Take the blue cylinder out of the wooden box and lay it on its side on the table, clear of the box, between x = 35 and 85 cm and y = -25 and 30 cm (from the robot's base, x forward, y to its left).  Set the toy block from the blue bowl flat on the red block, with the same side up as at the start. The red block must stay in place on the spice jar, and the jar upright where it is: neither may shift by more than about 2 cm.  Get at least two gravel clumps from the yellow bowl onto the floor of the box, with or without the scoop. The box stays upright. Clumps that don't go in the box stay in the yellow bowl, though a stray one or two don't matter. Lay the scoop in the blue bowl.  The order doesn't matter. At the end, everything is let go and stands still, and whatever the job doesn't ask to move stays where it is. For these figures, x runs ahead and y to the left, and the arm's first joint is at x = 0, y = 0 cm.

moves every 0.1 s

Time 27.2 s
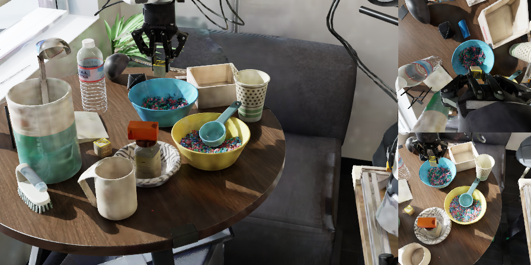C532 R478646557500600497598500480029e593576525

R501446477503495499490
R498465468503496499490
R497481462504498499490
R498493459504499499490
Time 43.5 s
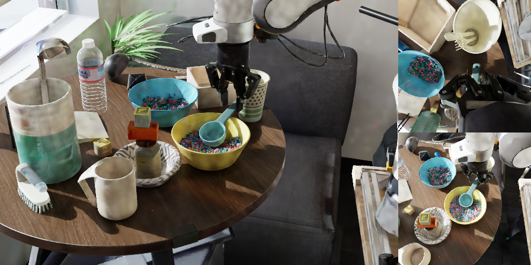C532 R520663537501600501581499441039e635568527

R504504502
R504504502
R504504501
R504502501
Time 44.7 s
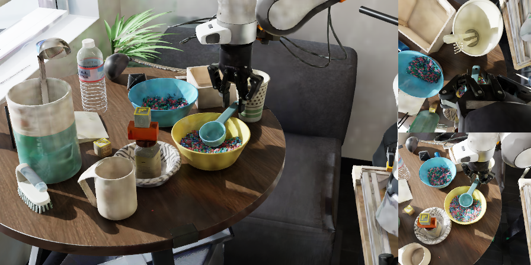C532 R521664538500600500582500443039e637568527

R499500499500500500460
R499500499500500500460
R499500499500501500463
R499500500500501500474
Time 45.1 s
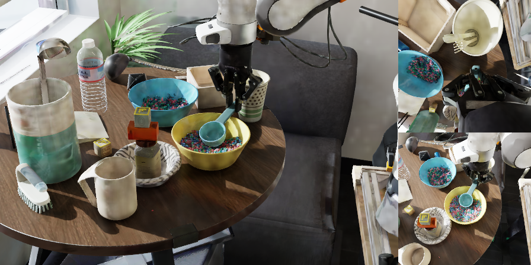C532 R521664538500600500582500443021e637568527

R499500500500501500478
R499500500500501500479
R499500499500501500479
hold
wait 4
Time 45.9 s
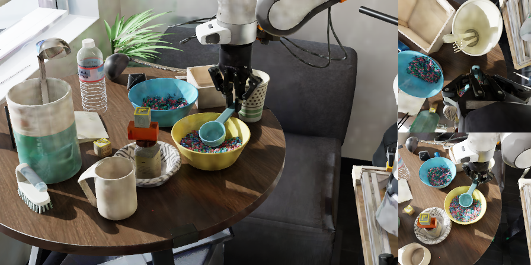C532 R521664538500600500582500443021e637568527

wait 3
R500488500
R500476500499502500490
R499454501499504500490
R501436501499506499490
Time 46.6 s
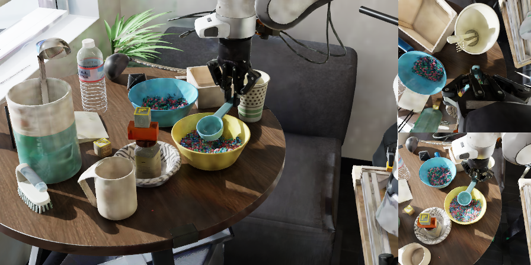C532 R520659538499600501581501441021e637568527

R495438507499511499490
R489447512499516499490
R481468520499521498490
R474485526499523497490
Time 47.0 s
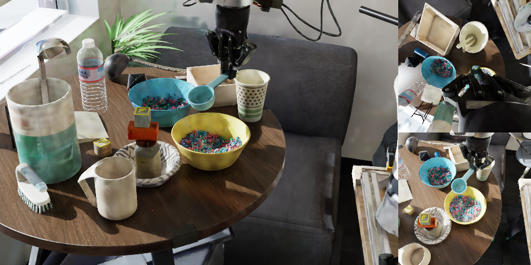C532 R517644542497600501570503429021e637568526

R468496529499525496490
R464502531498525496490
R462502532498526496490
R461501533498526497490
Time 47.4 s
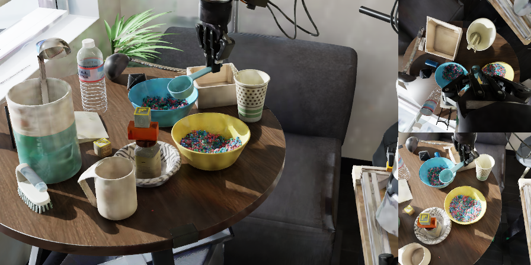C532 R507645551498600501549502413021e626568526

R461500533499526497490
R462500532499526497490
R467512527499521497490
R473524523499517497490
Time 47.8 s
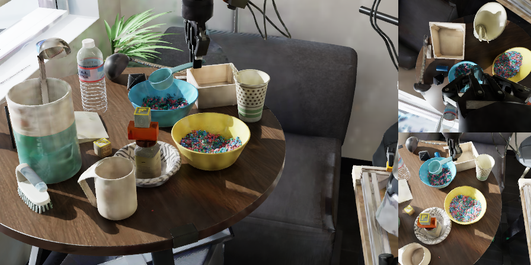C532 R498646559498600501529501404021e615569526

R481523515499511498490
R487525510499506499490
R492523505499503499490
R495522503
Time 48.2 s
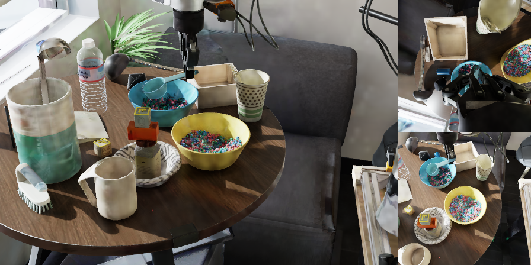C532 R494655562500600501520500402021e608570527

R498518502
R500517501
R501514501
R501513501
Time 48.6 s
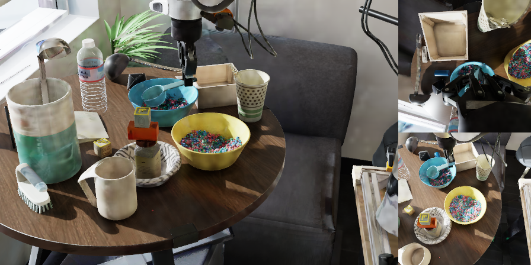C532 R493660562501600501520500402021e606571527

R501509501
R501509501
R501508501
R501509501
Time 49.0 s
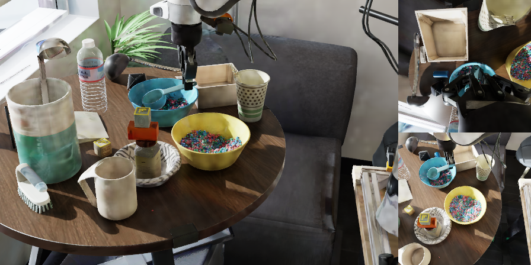C532 R493663562501600501520500402021e605571527

R501510501
R501509501
R501506501
R501503501
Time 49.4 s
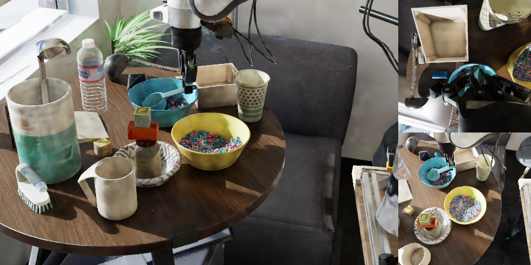C532 R493665562501600501520500402021e605571527

R501501501
hold
hold
hold
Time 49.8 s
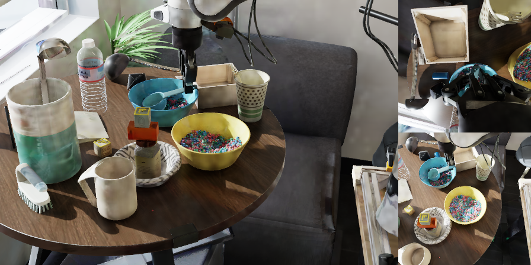C532 R494665563500600500519500402021e605571527

hold
hold
hold
hold
